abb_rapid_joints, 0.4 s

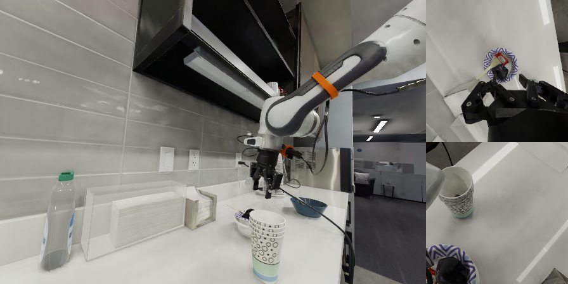R joints 5 8 -10 -115 -3 134 -75, 625 -64 167, 18 -7 -98, -94 28 -19, 66. Camera 316 453 299, 76 -65 8, -65 -75 6
MoveAbsJ [4.7,8.0,-9.8,-115.4,-3.4,133.8,-74.9], vmax, fine, tool0;
g_MoveTo 66.0;

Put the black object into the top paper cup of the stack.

MoveAbsJ [4.4,9.3,-9.6,-113.2,-1.5,133.9,-78.2], vmax, fine, tool0;
g_MoveTo 65.9;
